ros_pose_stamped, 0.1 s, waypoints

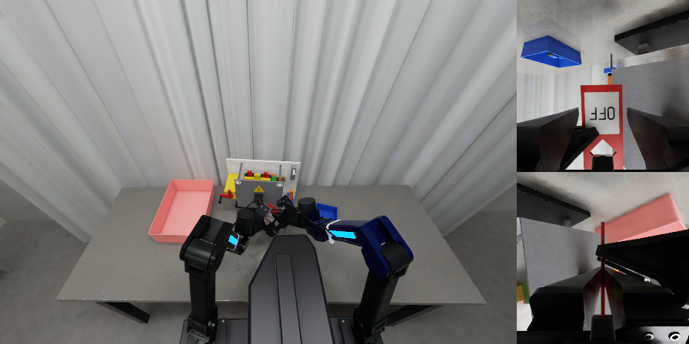R 401 13 205, 51 71 -49, -73 66 18, 4. L 406 32 183, 66 -62 -42, 68 73 0, 57. Camera -105 74 996, 70 1 -72, -1 -100 -1
right_pose: {position: {x: 0.4014, y: 0.0125, z: 0.2051}, orientation: {x: -0.310, y: 0.806, z: 0.276, w: 0.421}}
right_gripper: {position: 0.0037}
left_pose: {position: {x: 0.4062, y: 0.0319, z: 0.1835}, orientation: {x: 0.309, y: 0.783, z: -0.197, w: 0.502}}
left_gripper: {position: 0.0567}

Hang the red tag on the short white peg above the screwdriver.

right_pose: {position: {x: 0.4009, y: 0.0124, z: 0.2064}, orientation: {x: -0.311, y: 0.805, z: 0.276, w: 0.424}}
right_gripper: {position: 0.0000}
left_pose: {position: {x: 0.4063, y: 0.0330, z: 0.1838}, orientation: {x: 0.307, y: 0.783, z: -0.196, w: 0.503}}
left_gripper: {position: 0.0575}
